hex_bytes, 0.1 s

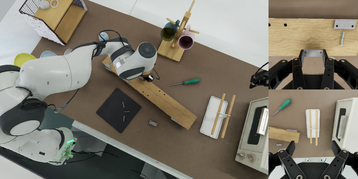R 490 598 148, 2 100 -7, 91 -5 -41, 88. L 47 897 306, -1 100 3, -79 -3 61, 45. Camera 979, 0 97 25, 100 0 0

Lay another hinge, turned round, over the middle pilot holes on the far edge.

8008008008008008000007FD8028208088087FFF2A
